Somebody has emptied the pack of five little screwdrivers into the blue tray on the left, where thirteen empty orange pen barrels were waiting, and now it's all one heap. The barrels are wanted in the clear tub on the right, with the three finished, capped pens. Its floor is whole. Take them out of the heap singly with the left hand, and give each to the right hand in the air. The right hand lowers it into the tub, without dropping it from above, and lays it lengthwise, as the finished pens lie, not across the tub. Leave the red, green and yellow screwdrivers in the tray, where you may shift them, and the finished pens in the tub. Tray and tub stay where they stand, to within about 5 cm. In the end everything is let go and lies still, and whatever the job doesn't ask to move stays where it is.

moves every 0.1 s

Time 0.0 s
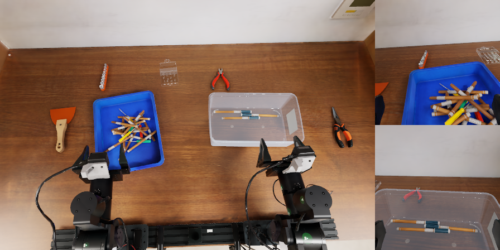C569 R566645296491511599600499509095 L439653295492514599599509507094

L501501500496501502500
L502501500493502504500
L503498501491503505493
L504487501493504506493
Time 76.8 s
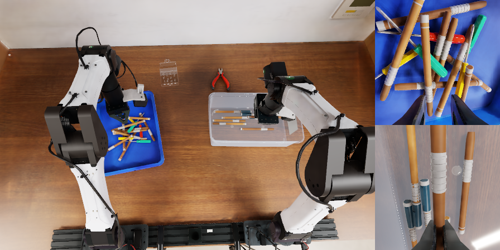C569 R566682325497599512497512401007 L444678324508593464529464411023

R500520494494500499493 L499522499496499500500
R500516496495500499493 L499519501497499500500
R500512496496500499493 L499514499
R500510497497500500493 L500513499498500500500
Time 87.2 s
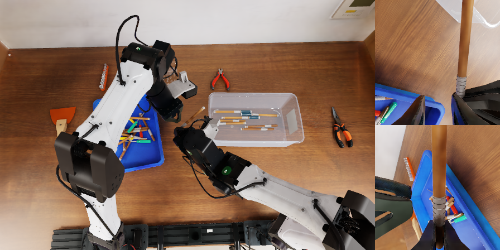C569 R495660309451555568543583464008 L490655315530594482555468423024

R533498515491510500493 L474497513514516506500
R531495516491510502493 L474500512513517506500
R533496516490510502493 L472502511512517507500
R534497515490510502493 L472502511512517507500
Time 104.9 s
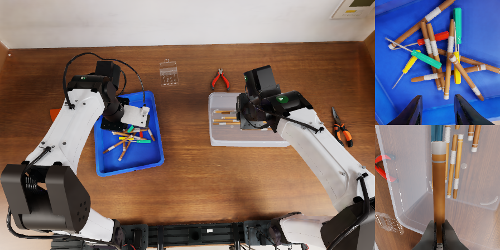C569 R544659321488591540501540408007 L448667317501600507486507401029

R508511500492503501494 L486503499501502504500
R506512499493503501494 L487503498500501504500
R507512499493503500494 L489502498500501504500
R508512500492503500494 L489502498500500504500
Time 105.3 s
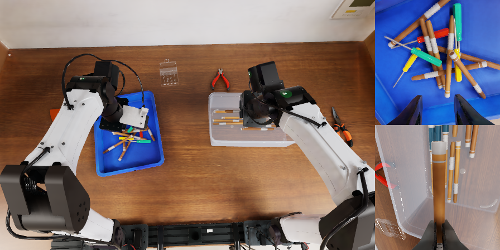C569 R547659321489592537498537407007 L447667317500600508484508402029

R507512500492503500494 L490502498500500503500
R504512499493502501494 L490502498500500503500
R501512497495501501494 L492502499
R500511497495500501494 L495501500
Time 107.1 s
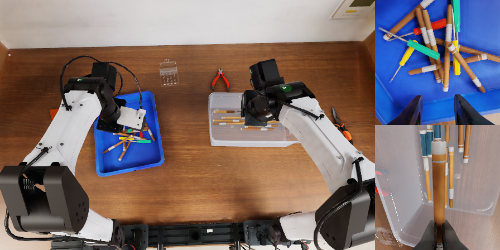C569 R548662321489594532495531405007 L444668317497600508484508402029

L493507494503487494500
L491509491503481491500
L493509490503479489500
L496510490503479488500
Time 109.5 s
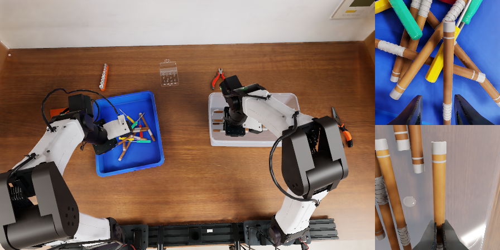C569 R541691315496600500496500400007 L435687307516598513542505410029

R499506501 L504516495494500497500
R499507501498499499494 L504516495494500497500
R499505502 L504515495494500497500
R498502503 L504512496495500497500
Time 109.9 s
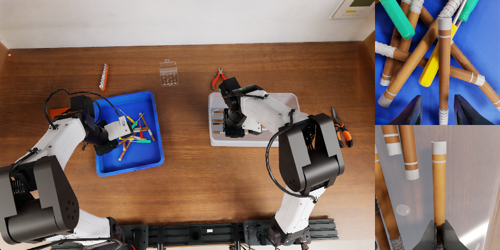C569 R541693314497600497496497400007 L435689306517598509542501409029

R497499505 L504510497496500498500
R497497506 L503508498497500498500
R497497506 L503508498497500498500
R497498506 L503508498497500498500
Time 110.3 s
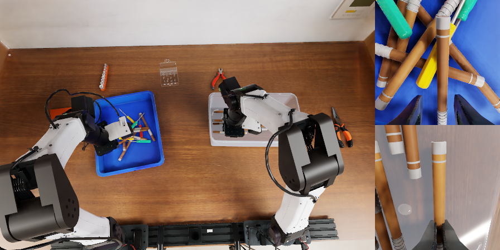C569 R541693315497600497496497400007 L435690306517598508542500409029

R498499504 L503506498497500498500
R499500502 L502503500
hold
hold
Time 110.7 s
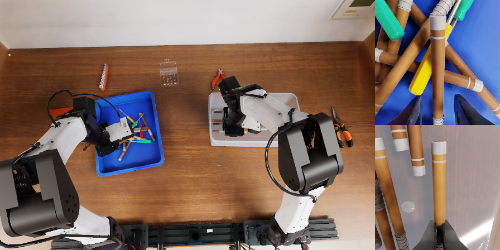C569 R541693315497600498496498400007 L436692305519598506542497409029

L500498502
L500498502
L500498503
L500498503
L500498503
L499499502
hold
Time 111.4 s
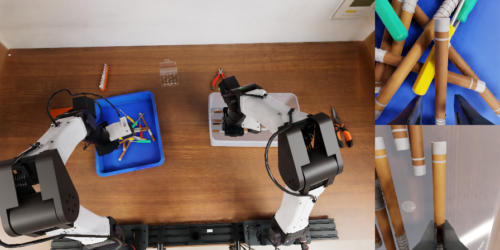C569 R540693315497600498496498400007 L436691306519598506543498410029

hold
hold
R500500500500500500514 L500500500501500500471
R500500499500500500512 L500500500501500500472
R500500500500500500509 L501500499500500500493
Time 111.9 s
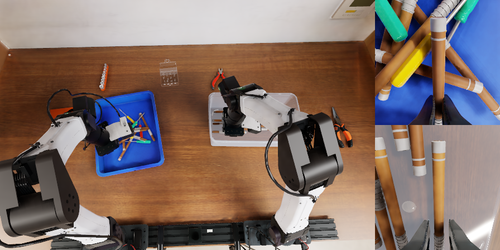C569 R541693315497600498496498400018 L436691306519598506543498410008

L500500499500500500494
L500500499500500500494
hold
R499492502503500501500 L500496500501500501494
R498484504505500502500 L500492500502500501494
R497466508510500503500 L499480502506500502494
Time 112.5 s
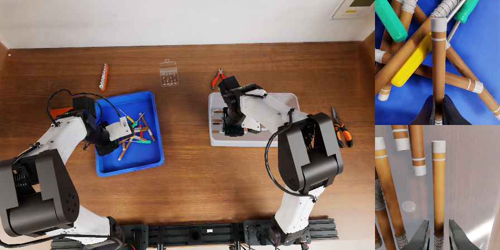C569 R540692316497600499496498400018 L436691306519598507543498410008

R495447512516500506500 L499468504510500503494
R494429514522500508500 L503459505511499503494
R496424511523500508500 L508458504510499502494
R492436503521497507500 L519463505505498501494
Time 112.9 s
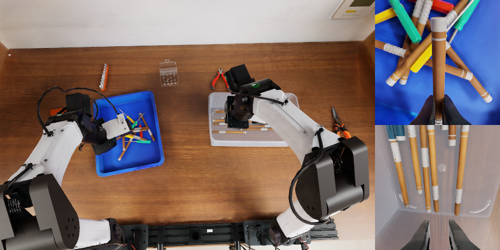C569 R539675320491598517496517402018 L436681307517597515543506410008

R489449496519495505500 L528465509502497500494
R484468487517491503505 L535471510498495499494
R482483481514489501505 L537475509495493498494
R487492481510490499500 L529482508495493499494
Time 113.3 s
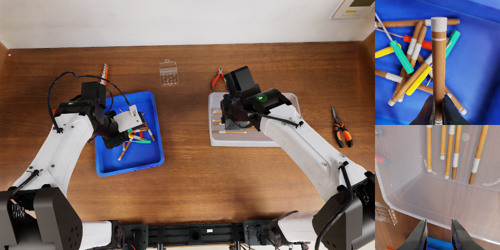C569 R531661320483591538504539408022 L450671308520597511544502410008

R486495481510489499505 L529487508494493499494
R485494481512488499505 L533490506491493498494
R487494481511489499500 L530491506492494498494
R486494481511489498500 L532490507493493498494
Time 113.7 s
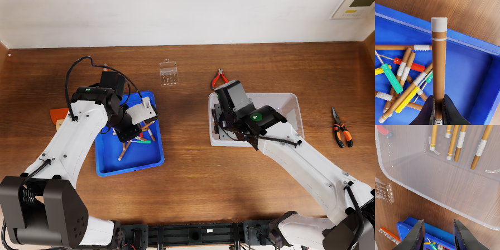C569 R524660316478586546516550415026 L460668309521598503547493412008

R485495481512488498500 L536488506491493497494
R487496482511489498500 L534489505493494497494
R487495482511489498508 L536490506493493496494
R486495481513488498508 L538489504491493496494
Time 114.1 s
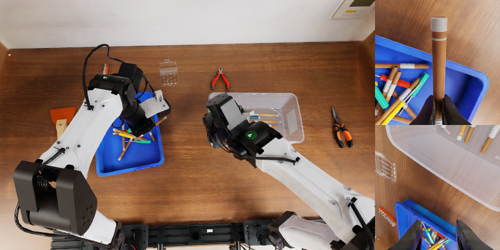C569 R517658312472580553527560425032 L471664310523597495551484415008

R488496482511489498500 L535490505492494496494
R488496482511489498500 L537490505491494496494
R486496483513488498500 L539488504490494496494
R488497483511490498500 L536490505492495496494
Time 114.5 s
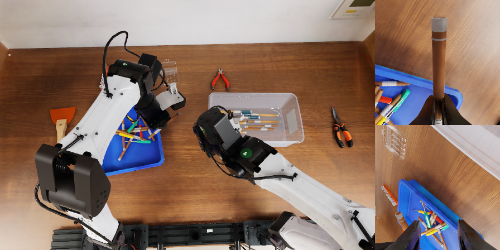C569 R509657308464573559537569438034 L483661310527595486554473420008

R487497481512488497507 L537490504492495495494
R483495480515487497507 L538489504491494496494
R479495479516485498507 L533491504493495496494
R480496480516485497500 L527495502494496497494
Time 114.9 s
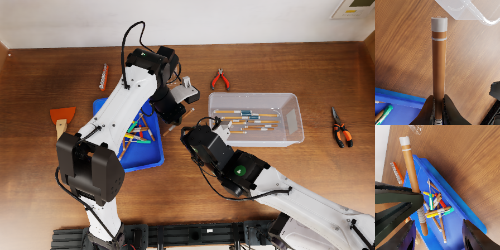C569 R499654303454563563546577456042 L493657311531593480556465425008

R482501490515489498500 L514498500496497498494
R484505497513492499500 L508499501498498499494
R494509501508496498500 L505500500
R499518503503498497500 L504501500
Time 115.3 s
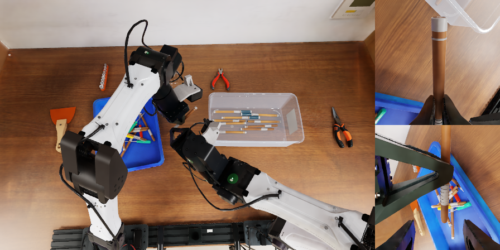C569 R492652303447553567547584471043 L495657311532592479557463427008

R499516505502500498500 L504501500
R498516507501501499500 L504501500
R500515506501501499500 L503501500
R501512506501501500500
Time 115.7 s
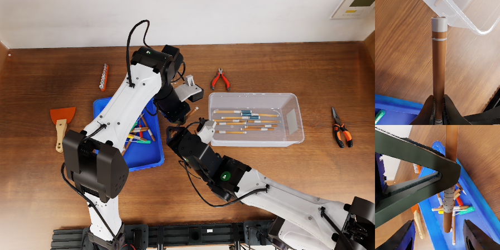C569 R490655305447551568546584473043 L496657311532592478557463427008

R503510504
R503511504500501500500
R503510505
R502511505500501500500
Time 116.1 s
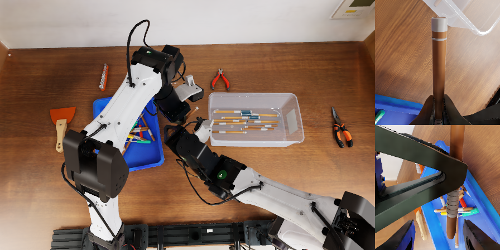C569 R487656307446549569545586474043 L496657312532592478557463427008

R504509503
R506507502
R507505502
R507505502
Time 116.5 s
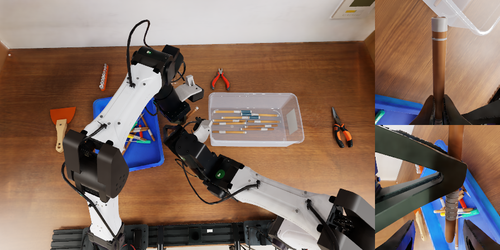C569 R487657307446549569545586474043 L496657311532592478557463427008

R507505501
R506506500
R504504499
R502501499
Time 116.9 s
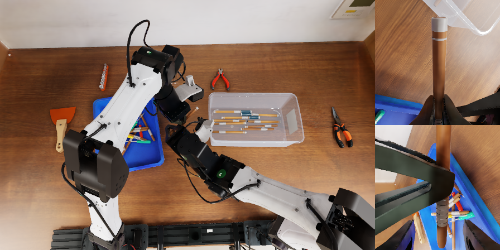C569 R489658308447549569545585473043 L496657311532592478557463427008

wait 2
R499498499
R499498500
R499498500
R499498500
R500498500
R500498500
R500498500
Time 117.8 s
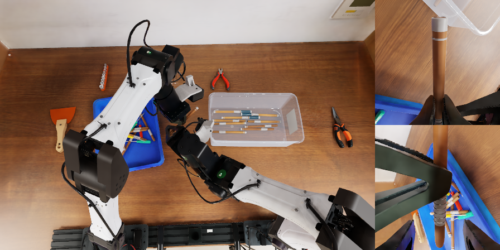C569 R489659307447550569545585473043 L496657311532592478557463427008

R500498500501500500460
R500498500501500500460
R500498500501500500481
R500498500501500500494
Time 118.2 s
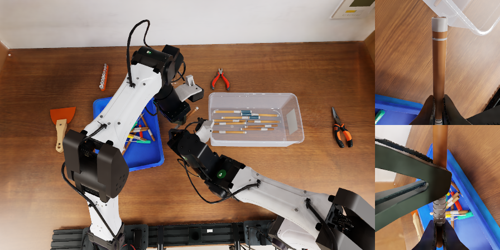C569 R489659307447550569545585474007 L496657311532592478557463427008

R500498500501500501494
R500498500501500500494
L500500500500500500518
R500498500 L500500500500500500518
